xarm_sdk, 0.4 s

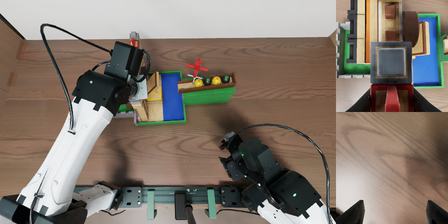R 143 -160 145, 43 26 -87, 55 -84 2, 57. L 340 153 278, 50 1 -86, 5 -100 2, 31. Camera 60 37 806, 34 2 -94, 0 -100 -2
right.set_servo_cartesian([142.8, -159.7, 145.1, 178.7, -30.1, 33.7])
right.set_gripper_position(532)
left.set_servo_cartesian([339.7, 153.1, 277.6, 178.4, -30.2, 3.9])
left.set_gripper_position(291)

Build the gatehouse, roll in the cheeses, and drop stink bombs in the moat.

right.set_servo_cartesian([142.8, -159.7, 145.1, 178.7, -30.0, 33.7])
right.set_gripper_position(533)
left.set_servo_cartesian([335.6, 149.7, 240.0, 181.1, -22.2, 2.4])
left.set_gripper_position(160)
